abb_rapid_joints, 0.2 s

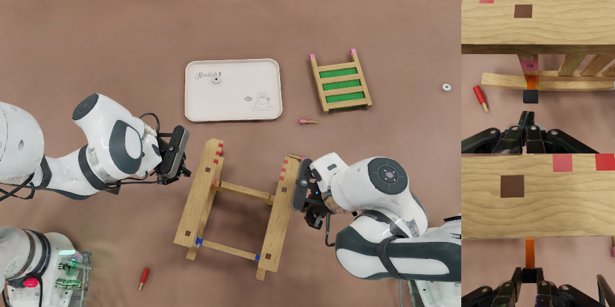R joints 31 -14 51 -168 49 170 -37, 118 -174 95, 6 22 -97, 96 -28 0, 19. L joints -61 -1 2 -155 -77 160 119, 212 150 96, -13 -45 -89, -96 28 0, 0. Camera -82 7 1034, 35 2 -94, -1 -100 -2
T_ROB_R: MoveAbsJ [31.4,-13.9,51.1,-168.3,49.3,169.9,-37.1], vmax, fine, tool0;
T_ROB_R: g_MoveTo 19.4;
T_ROB_L: MoveAbsJ [-60.9,-0.5,1.6,-155.1,-76.8,160.4,119.4], vmax, fine, tool0;
T_ROB_L: g_MoveTo 0.0;

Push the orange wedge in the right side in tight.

T_ROB_R: MoveAbsJ [31.4,-13.7,51.1,-168.2,49.2,169.7,-36.9], vmax, fine, tool0;
T_ROB_R: g_MoveTo 0.1;
